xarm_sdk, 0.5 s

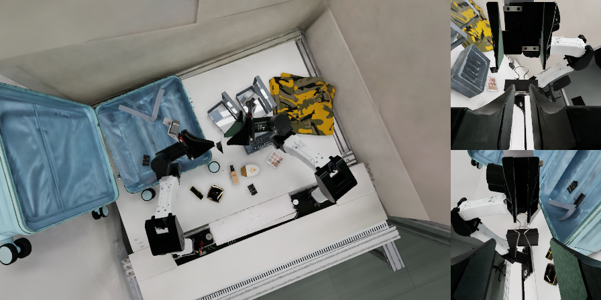R 376 -25 249, 24 97 10, 50 -4 -86, 74. L 381 53 248, 10 -99 11, -52 4 85, 19. Camera 278 28 1061, 7 -3 -100, -36 -93 0
right.set_servo_cartesian([376.4, -24.7, 248.9, -83.7, -29.7, -17.2])
right.set_gripper_position(655)
left.set_servo_cartesian([381.4, 53.0, 248.4, 82.7, -30.6, 9.3])
left.set_gripper_position(170)

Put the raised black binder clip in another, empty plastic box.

right.set_servo_cartesian([377.0, 2.9, 251.6, -81.5, -30.9, -21.2])
right.set_gripper_position(658)
left.set_servo_cartesian([381.5, 53.0, 248.1, 82.8, -30.4, 9.3])
left.set_gripper_position(50)
